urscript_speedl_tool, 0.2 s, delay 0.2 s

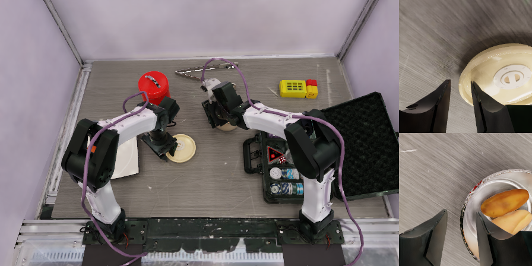R 27 883 577, -39 72 58, 83 0 56, 35. L -147 917 442, -10 99 8, 70 2 72, 24. Camera 943, -3 86 50, 100 3 0

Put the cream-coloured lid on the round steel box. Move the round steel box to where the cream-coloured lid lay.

speedl(in_tool([0.003, 0.003, 0.000, -0.04, 0.02, 0.03]), a=5) # right
rq_move(255) # right
speedl(in_tool([-0.003, 0.008, 0.004, 0.01, -0.03, 0.04]), a=5) # left
rq_move(255) # left
